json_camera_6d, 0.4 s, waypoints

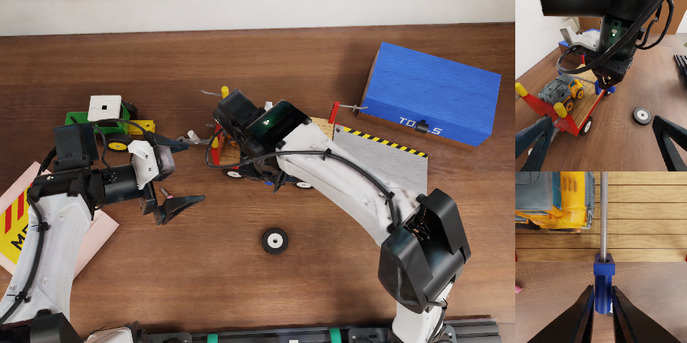R 25 -2 820, 3 18 98, 99 15 -6, 18. L -115 2 730, 89 -16 43, 31 89 -32, 96. Camera 898, 0 -36 -93
{"right": {"position": [0.025, -0.002, 0.820], "rotation": [0.157, -0.972, 0.173, 0.987, 0.148, -0.062], "gripper": 0.018}, "left": {"position": [-0.115, 0.002, 0.730], "rotation": [0.330, -0.417, -0.847, 0.312, 0.895, -0.319], "gripper": 0.096}}

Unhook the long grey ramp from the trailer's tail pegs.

{"right": {"position": [0.030, -0.010, 0.794], "rotation": [0.152, -0.976, 0.157, 0.988, 0.143, -0.064], "gripper": 0.050}, "left": {"position": [-0.093, 0.008, 0.738], "rotation": [0.383, -0.371, -0.846, 0.345, 0.907, -0.241], "gripper": 0.084}}
